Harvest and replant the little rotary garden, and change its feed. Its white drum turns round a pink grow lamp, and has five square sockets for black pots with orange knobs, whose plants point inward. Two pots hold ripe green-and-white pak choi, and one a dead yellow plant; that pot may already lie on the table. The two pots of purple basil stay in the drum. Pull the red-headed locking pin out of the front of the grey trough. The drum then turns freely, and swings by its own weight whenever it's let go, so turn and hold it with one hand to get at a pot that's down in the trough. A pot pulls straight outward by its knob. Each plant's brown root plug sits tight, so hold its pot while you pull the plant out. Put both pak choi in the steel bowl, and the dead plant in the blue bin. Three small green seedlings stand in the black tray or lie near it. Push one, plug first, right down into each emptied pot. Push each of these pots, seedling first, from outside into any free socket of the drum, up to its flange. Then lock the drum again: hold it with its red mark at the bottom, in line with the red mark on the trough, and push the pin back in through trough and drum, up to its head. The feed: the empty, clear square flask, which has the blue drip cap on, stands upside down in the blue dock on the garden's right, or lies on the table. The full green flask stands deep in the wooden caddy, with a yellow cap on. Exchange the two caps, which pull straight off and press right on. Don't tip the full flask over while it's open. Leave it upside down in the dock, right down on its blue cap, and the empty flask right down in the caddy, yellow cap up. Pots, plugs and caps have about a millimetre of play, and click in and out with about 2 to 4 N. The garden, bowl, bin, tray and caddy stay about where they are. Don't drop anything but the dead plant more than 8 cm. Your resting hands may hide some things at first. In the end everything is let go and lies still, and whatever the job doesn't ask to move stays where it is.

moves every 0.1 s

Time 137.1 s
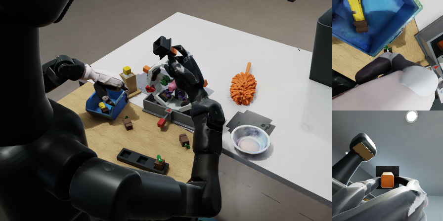C541 R501613439449417478503472596019e518677370 L457685475526592471592485537036e368669457

R509488487504476518490 L525528477517504513500
R507490488505481515490 L511520489512499516500e532507500
R505492492504487510490 L503510500508496513500e525506499
R502495495503491506490 L503503498502497507500
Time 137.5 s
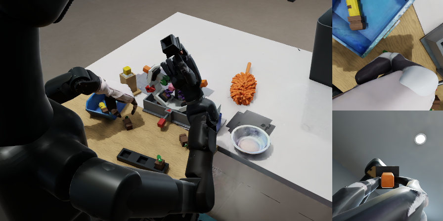C541 R504609434476410464484467593019e515678374 L462696471507599490593497536036e379673456

R501496497502496503490e504496501 L503500498500499503500
R500497498e505496500 L502498500
hold
hold
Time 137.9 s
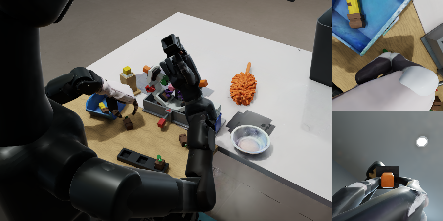C541 R505609434480410462481466592019e515677374 L463696470504599490593499536036e381673457

hold
hold
hold
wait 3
L499505501
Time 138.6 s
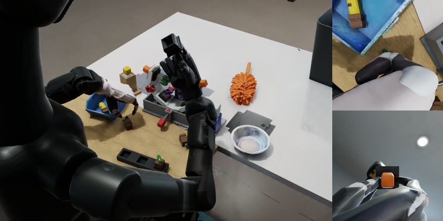C541 R505608434480410461481465592019e515677374 L463696470504599490593500537036e381673457

L499510502
L499517502
L498522502e498515485
L497522502e498516485
